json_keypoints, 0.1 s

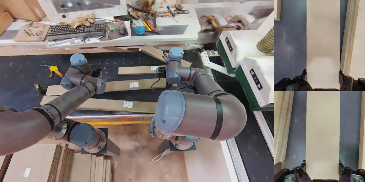R 370 -222 93, 0 0 -100, 100 3 0, 70. L 355 297 91, 0 0 -100, -100 -3 0, 70. Camera -154 -8 975, 47 0 -88, -3 -100 -2
{"right": {"points": [370.6, -221.7, 213.1, 325.7, -223.2, 93.2, 415.3, -220.1, 93.0]}, "left": {"points": [354.1, 296.7, 211.4, 309.8, 295.6, 91.2, 399.4, 298.1, 91.6]}}

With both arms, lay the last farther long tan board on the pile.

{"right": {"points": [257.4, -191.7, 211.2, 219.7, -189.8, 91.2, 294.8, -193.6, 91.1]}, "left": {"points": [282.6, 326.9, 211.2, 245.5, 329.1, 91.0, 320.6, 324.9, 91.4]}}
